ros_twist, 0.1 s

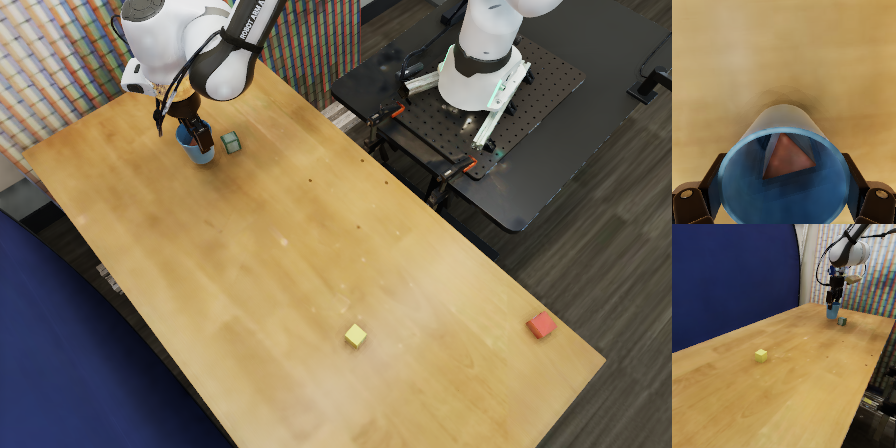R 573 -293 83, 1 -5 -100, -5 -100 5, 76. Camera 763 373 892, -30 -34 -89, -74 67 0

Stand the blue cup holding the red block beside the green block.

twist: {linear: {x: -0.004, y: -0.037, z: -0.022}, angular: {x: 0.02, y: 0.00, z: 0.00}}
gripper: {position: 0.036}
